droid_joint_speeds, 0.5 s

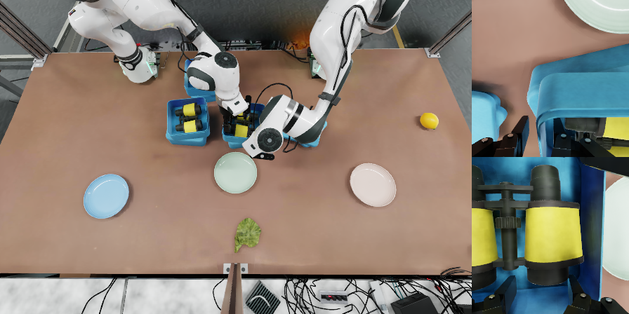R joints 39 26 15 -112 -21 140 -14, 379 -22 108, 15 -1 -99, 98 -11 14, 62. L joints -38 37 1 -89 -14 100 -24, 418 132 118, -48 6 -87, -13 -99 0, 30. Camera 823 19 936, -33 -1 -94, 0 100 -1

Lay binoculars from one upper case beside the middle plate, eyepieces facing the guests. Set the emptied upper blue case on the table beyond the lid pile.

[-0.01, 0.01, 0.01, 0.02, 0.01, -0.02, -0.02, 0.31, 0.00, 0.00, 0.00, 0.00, 0.00, 0.00, 0.00, 0.66]
